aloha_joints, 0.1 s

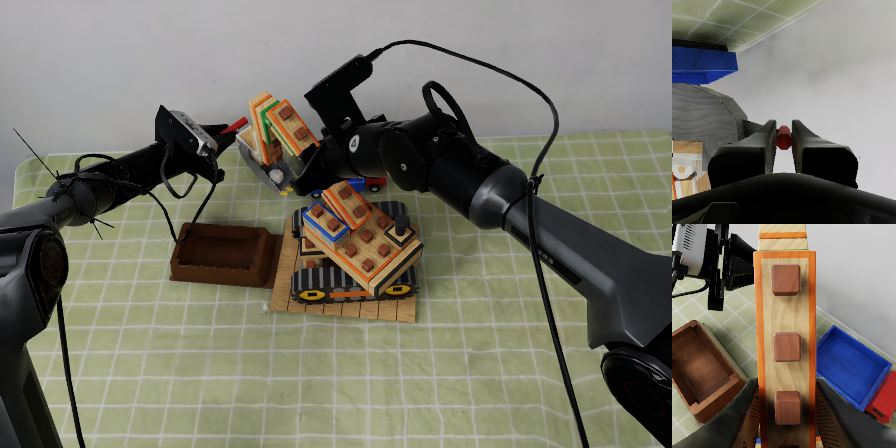R joints 36 111 -96 9 29 -9, 435 56 219, 53 53 -66, 71 -71 0, 31. L joints 10 130 -84 76 -49 -43, 570 217 120, 71 -63 -32, 69 71 15, 12. Camera 13 -3 711, 54 5 -84, 1 -100 -5
[0.173, 2.261, -1.470, 1.320, -0.853, -0.743, 0.12, 0.636, 1.945, -1.669, 0.163, 0.512, -0.163, 0.31]

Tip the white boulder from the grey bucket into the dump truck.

[0.122, 2.314, -1.579, 1.355, -0.834, -0.584, 0.07, 0.664, 1.935, -1.645, -0.055, 0.488, 0.133, 0.27]
